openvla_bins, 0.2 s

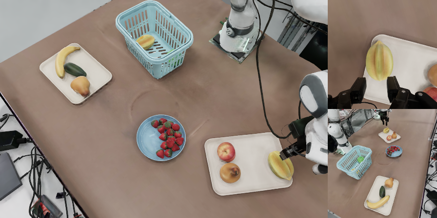R 433 151 849, 1 44 90, -91 37 -17, 35. Camera 966, 0 -45 -89

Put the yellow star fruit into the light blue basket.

131 131 129 128 128 127 142
